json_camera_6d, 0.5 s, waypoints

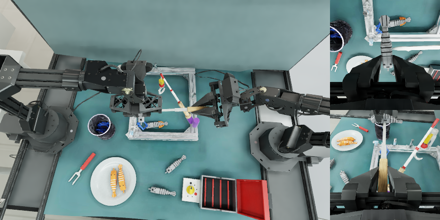R 103 -2 640, -91 19 36, -5 -93 36, 15. L -82 12 619, 1 37 93, 100 1 -2, 20. Camera 802, 1 -36 -93
{"right": {"position": [0.103, -0.002, 0.640], "rotation": [-0.408, -0.306, -0.860, -0.052, -0.933, 0.356], "gripper": 0.015}, "left": {"position": [-0.082, 0.012, 0.619], "rotation": [0.017, -0.931, 0.365, 1.000, 0.011, -0.020], "gripper": 0.020}}

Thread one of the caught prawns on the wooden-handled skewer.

{"right": {"position": [0.102, -0.003, 0.638], "rotation": [-0.407, -0.308, -0.860, -0.062, -0.930, 0.362], "gripper": 0.000}, "left": {"position": [-0.078, 0.013, 0.610], "rotation": [0.028, -0.930, 0.367, 0.999, 0.015, -0.038], "gripper": 0.004}}
